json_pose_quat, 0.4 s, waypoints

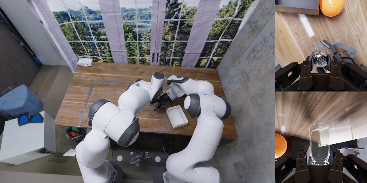R 494 -88 59, -43 76 -48, -87 -49 0, 43. L 494 -84 145, 2 -1 -100, 91 -42 2, 31. Camera -91 20 1156, 55 3 -83, 6 -100 1
{"right": {"position": [0.494, -0.088, 0.059], "rotation": [0.256, -0.744, 0.433, 0.439], "gripper": 0.043}, "left": {"position": [0.494, -0.084, 0.145], "rotation": [0.009, 0.843, 0.538, 0.004], "gripper": 0.031}}

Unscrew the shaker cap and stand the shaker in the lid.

{"right": {"position": [0.494, -0.087, 0.058], "rotation": [0.254, -0.745, 0.431, 0.442], "gripper": 0.003}, "left": {"position": [0.492, -0.085, 0.145], "rotation": [0.005, 0.842, 0.540, 0.002], "gripper": 0.000}}
